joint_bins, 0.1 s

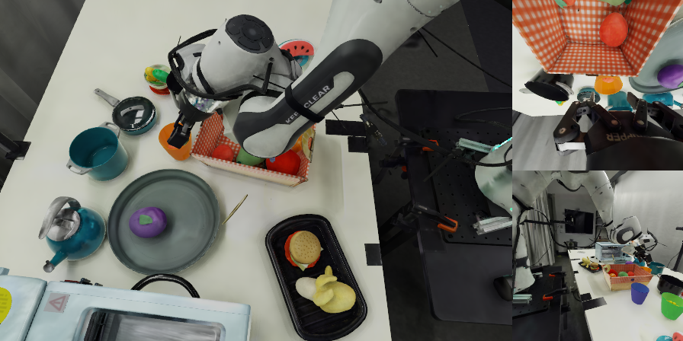R joints 2 39 -7 -108 4 178 3, 753 -66 120, 51 -9 -86, 16 99 -1, 76. Camera 551 354 739, 3 -46 -89, -100 -6 0

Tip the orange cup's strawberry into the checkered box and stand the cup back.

128 128 128 128 129 128 127 220
